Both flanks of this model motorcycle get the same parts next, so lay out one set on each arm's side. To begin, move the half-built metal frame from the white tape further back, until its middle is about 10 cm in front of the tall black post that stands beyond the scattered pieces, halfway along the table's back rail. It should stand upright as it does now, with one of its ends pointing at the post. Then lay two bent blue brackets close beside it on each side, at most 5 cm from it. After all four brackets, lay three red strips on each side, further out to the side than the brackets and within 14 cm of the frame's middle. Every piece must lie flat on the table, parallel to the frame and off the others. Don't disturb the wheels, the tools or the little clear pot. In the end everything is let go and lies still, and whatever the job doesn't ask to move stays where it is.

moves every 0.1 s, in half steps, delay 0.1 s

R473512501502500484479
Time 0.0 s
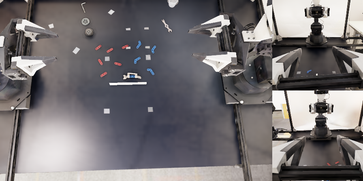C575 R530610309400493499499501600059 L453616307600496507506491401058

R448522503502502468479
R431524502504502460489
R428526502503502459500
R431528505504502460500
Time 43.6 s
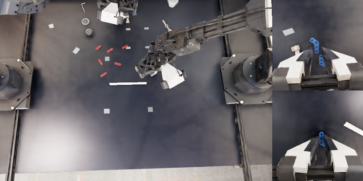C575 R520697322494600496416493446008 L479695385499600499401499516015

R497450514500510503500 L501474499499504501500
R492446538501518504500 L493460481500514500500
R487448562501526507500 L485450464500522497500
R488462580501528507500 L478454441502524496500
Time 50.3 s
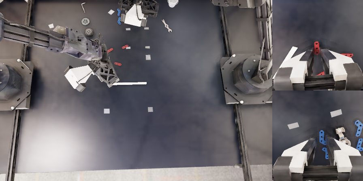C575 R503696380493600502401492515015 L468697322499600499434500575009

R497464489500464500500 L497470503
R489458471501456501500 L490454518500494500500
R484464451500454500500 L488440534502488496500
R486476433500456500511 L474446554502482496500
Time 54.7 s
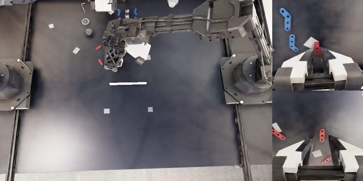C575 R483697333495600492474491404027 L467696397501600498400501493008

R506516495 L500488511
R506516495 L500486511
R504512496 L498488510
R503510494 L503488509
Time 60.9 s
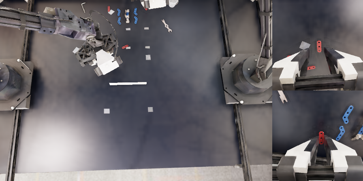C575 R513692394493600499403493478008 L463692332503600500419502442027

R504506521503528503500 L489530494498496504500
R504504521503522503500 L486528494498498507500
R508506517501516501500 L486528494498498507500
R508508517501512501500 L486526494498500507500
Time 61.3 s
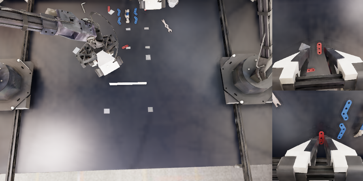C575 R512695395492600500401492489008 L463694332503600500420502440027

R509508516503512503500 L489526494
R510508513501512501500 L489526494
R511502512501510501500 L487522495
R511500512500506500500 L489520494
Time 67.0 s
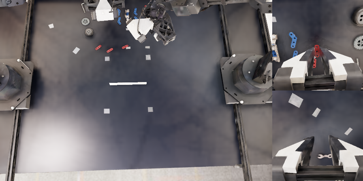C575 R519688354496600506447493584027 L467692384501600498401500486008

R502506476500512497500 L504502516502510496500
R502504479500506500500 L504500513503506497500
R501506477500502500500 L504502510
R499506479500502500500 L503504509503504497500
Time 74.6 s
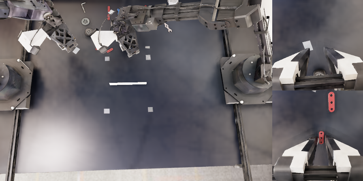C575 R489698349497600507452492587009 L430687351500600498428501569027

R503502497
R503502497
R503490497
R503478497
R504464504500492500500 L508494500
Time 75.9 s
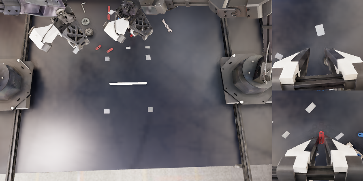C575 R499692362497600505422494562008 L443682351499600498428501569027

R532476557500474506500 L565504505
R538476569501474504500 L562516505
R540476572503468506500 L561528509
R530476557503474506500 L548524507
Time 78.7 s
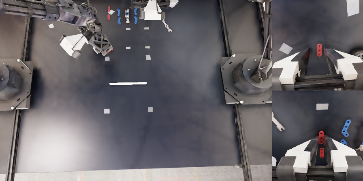C575 R514697386491600501400492495008 L460697352499600498428501569027

R499494501
R497494500
R499494501
R499494501
R499494501
R499496501
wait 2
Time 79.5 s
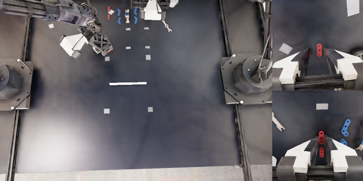C575 R514696386491600501400491495008 L460697352499600498428501569027

hold
R500504500 L500502500499498499485
R499506499500498500500 L499500501499498499485
R503508500 L499502501499498499485
R504510499 L500500500499498499492
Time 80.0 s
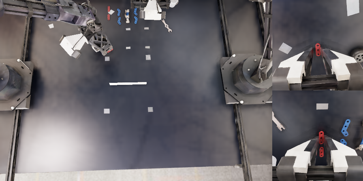C575 R514696386491600501401491495008 L460697352500600498427501569009

R504508499499500499508
R503508497497500497508
R503510497499500499506 L501492499
R503508500 L500482497
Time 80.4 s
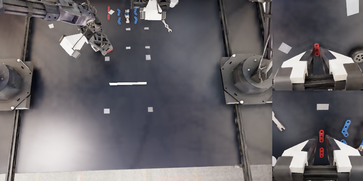C575 R514696386491600501401492495015 L460697352500600498427501569009

R501496501499504499500 L500470500500494497500
R501486499499508499500 L503460503500488497500
R502472496500524500500 L511450514502476496500
R497460494501536501500 L518448527503470494500
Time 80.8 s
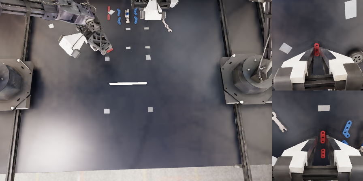C575 R515695386492600501400492500015 L458694351497600497423500564009

R501458475501542501500 L527452546504466493500
R504470455500542500500 L528460562504464493500
R506480431500540500511 L529470574503462494500
R505488418500538500511 L530480579502462496500
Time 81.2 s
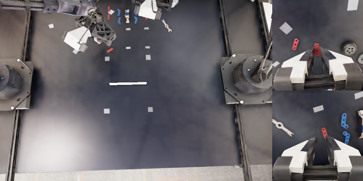C575 R516689378493600503405492531023 L462689360499600497410500544009

R507496411500538500507 L528486576502464496500
R508500410500538500500 L528486573503466494500
R507502435500526500500 L521488552503476494500
R506504437499526499500 L520488547503474494500
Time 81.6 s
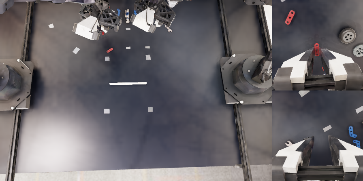C575 R517688366493600505413492549027 L465689368500600498404500529009

R507502435500532500500 L520490547502470496500
R506504448501522499500 L514488541502476496500
R503502451501522499500 L510492537503476494500
R507506455499526499500 L513496531503476494500
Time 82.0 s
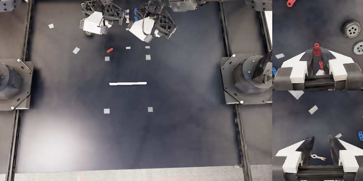C575 R518687357495600506425492566027 L467691372499600498401500513009

R505504456500524500500 L513496529503478494500
R504506460500524500500 L511496523503478494500
R502506465500522500500 L508494520503478494500
R504506469499520499500 L507494516503480494500
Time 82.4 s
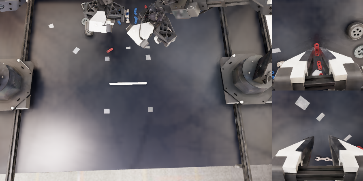C575 R518687352495600506435492576027 L467693373499600498400500502009

R502506473500518497500 L508492517504482493500
R502506476500512497500 L507494516503486494500
R502506476501508499500 L504498516503490494500
R503504477500506500500 L504502513502492496500
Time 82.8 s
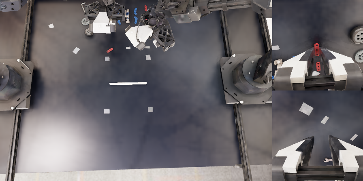C575 R519687348496600507443492581027 L468695373500600498400500494008

R503506480 L502500514502492496500
R502506487 L501494513502494496500
R499506490 L501490513502496496500
R500508492 L503486511502496496500
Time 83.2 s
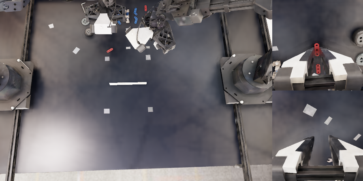C575 R519687347496600507443492582027 L468696374500600498400500493008

R499506493 L501486510
R500506492 L503486511
R499506493 L503488511
R500506494 L503488509
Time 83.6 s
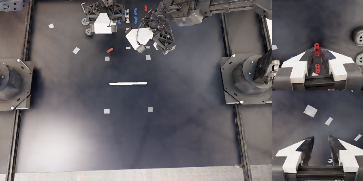C575 R519687346496600507443492582027 L467696374501600498400500491008

R500504500 L504488504
R503504500 L506488503
R503504500 L504490502
R503504500 L504494502
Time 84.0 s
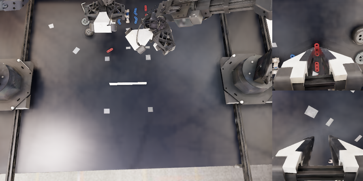C575 R519688346496600507443492582027 L467695375501600499400501491008

L504496502
L503496500
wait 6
L499504499
L499510499
L496512498499500501500
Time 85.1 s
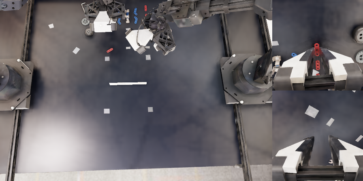C575 R519688346496600507443492582027 L468695375503600499400503491008

L494512497
L493512496498502504508
L492514494497502506508
L493512496498502504506
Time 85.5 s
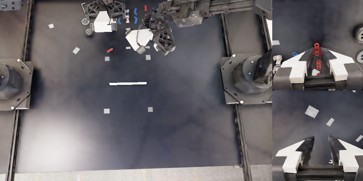C575 R519688346496600507443492582027 L468695375503600499400503491015

L493512496
R484500501 L496496498
R472500499 L496482496
R448496500 L482468501
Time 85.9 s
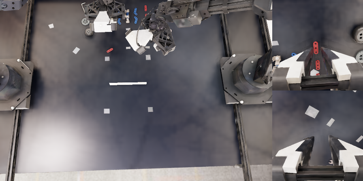C575 R518689346497600507443493582027 L467695375501600498400501491015

R431492497 L470454509
R417492493 L450452520
R407492492 L429462526
R422492494 L434474524
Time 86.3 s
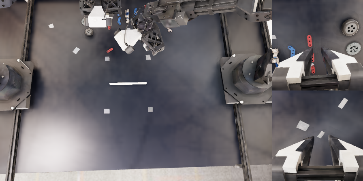C575 R507689346498600507444493582027 L462687377502600499400502492015

R422492494 L453460514499498501512
R417490493 L470444503499500501512
R410490492 L476432501499500501507
R407490492 L467442509
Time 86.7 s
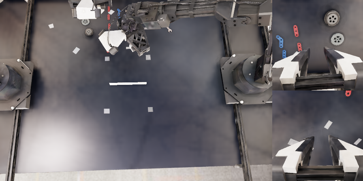C575 R494690346498600507444493582027 L455679379501600498400501491027

R404490492 L454452519
R418488492 L456466520
R429492492 L451494516
R438496493 L454516510
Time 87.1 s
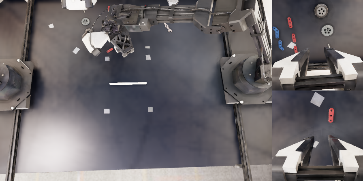C575 R481692345499600506443494582027 L449672382502600499400502491027

R445496494 L459524509
R461500493 L463524507
R476504492 L470518506
R483502494 L476518504
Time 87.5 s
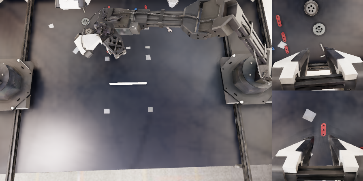C575 R477696345499600506443494582027 L444675384502600499400502491027

R483494494501500507500 L480514502
R485494495 L484510501
R486496494 L489506497
R487498493 L492506497
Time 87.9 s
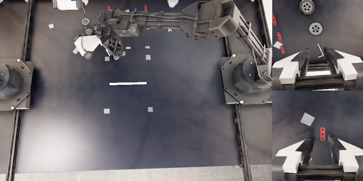C575 R475698345498600507444493582027 L442676384502600499400502491027

R490498493 L492504497
R490504493 L492504497
R493504493 L492506497
R496504493 L493506498
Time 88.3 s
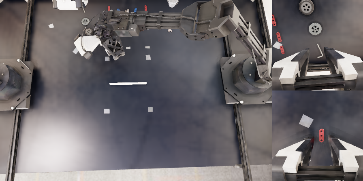C575 R475698346496600507444492583027 L442676384502600499400502491027

R497502491 L496502498
R496504493
R497502491
R497504491
R499504493
R497504491
R496504493
R497502491
R499504493
R499504493
R497504491
R499502493499498499485 L503500500
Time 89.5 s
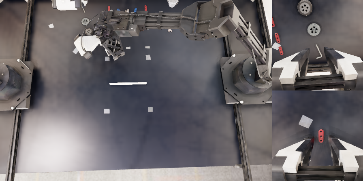C575 R474698346496600507444492583027 L441677384502600499400501491027

R500500494500498500485 L506500500
R500500494499498499485 L508500500
R500500492499498499492 L513500502
R502502490 L516500502
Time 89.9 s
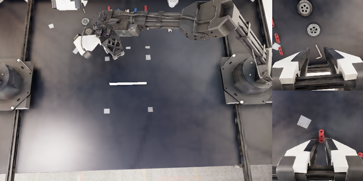C575 R474698346496600507444492583008 L441677384501600498400501491027

R500502492 L518502502
R502490490 L520504501
R502476490 L524506499
R507460496499492499500 L526506498
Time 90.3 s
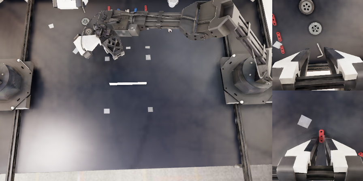C575 R475698346497600507444493583008 L443676385502600499400502491027

R508442503501484501500 L527504499
R523436522501472504500 L527506499
R540432539501464507500 L530506499
R554446554501464507500 L527506499
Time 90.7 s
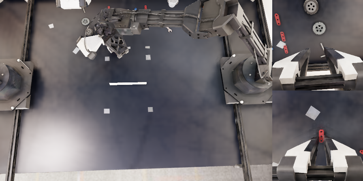C575 R482694348499600505429495570008 L446676385502600499400501491027

R559456562503466509500 L527506499
R548464551501474507500 L523506498
R547466547501474507500 L524506499
R551468548501472507500 L525504501
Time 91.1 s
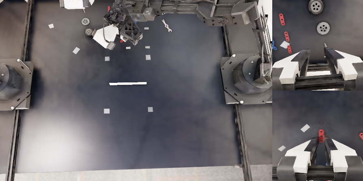C575 R491692356497600505419495558008 L448676385502600499400501491027

R547470544501474507500 L521506499
R552472550503474506500 L523506498
R555472552503472506500 L523506498
R547474544503476506500 L523504498
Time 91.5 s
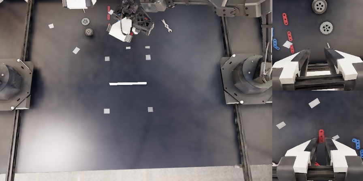C575 R502691365495600504409494540008 L450676385502600499400501491027

R548478545501472507500 L521506496
R548482542503468506500 L523504498
R536480535503476506500 L520504498
R530484529501478504500 L518504499
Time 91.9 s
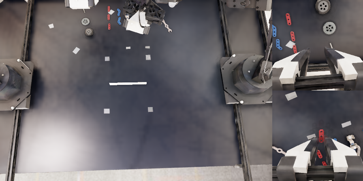C575 R510691372493600503403493524008 L452676385501600499400501491027

R526490525501474504500 L518506499
R523492522501474504500 L518504499
R515496516501474504500 L520506498
R507498510501474504500 L518506496
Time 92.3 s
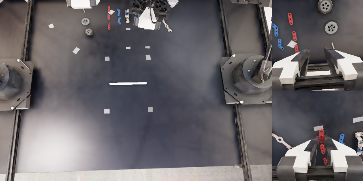C575 R514693375492600501401492509008 L453676385501600499400501491027

R501498504503476503500 L517504498
R500498503503484503500 L514506498
R500504503501490501500 L514506498
R503508503500492500500 L516504499
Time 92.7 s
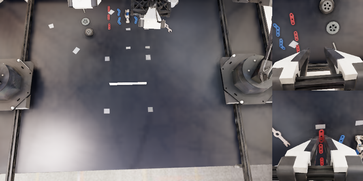C575 R513694376491600502400491498008 L454676385501600498400501491027

R503512503500492500500 L517504498
R503510503 L513504496
R503506500 L508502500
L508502500
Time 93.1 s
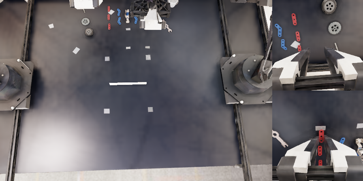C575 R513696376491600501401491495008 L455676385501600498400501491027

R504498502 L506504500
R503498500 L507502499
R503498500 L504502499
L504502499
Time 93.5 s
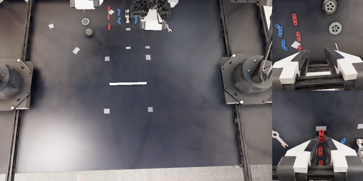C575 R514696376491600501401491495008 L456677385501600498400501491027

hold
R500496503
R501496501
R499496501
R497496500
R497496500
R497496500
R499496501
hold
R499496501
R499496501
R499496501
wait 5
R500504500
R503508497
R502510496499500499500
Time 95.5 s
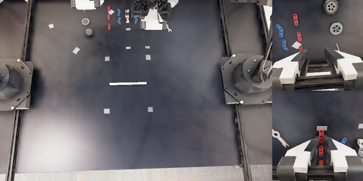C575 R514696376490600501401490495008 L456677385501600498400501491027

R504512499
R504510499497500497508
R503510497499500499508
R504510499499500499506
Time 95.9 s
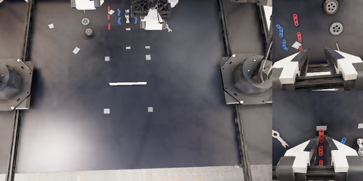C575 R514696376491600501401491495015 L456677385501600498400501491027

R504510499
R503496497
R504482499
R504464504
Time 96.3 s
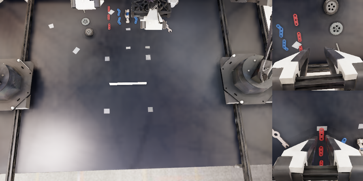C575 R515696376492600500400492495015 L456677385501600498400501491027

R502444514
R499430523
R502426526
R501426521504500504511
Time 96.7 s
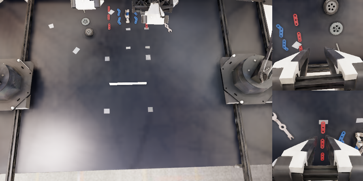C575 R516686378492600500400492495018 L456677385501600498400501491027

R500428514504500504511
R498450513503500503506
R500472517
R502486523
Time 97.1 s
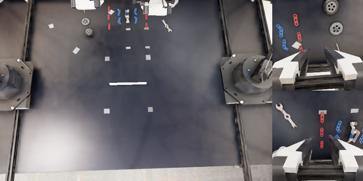C575 R516679380491600501401491494026 L456677385501600498400501491027

R504492524
R501494516
R500498511
R497498506
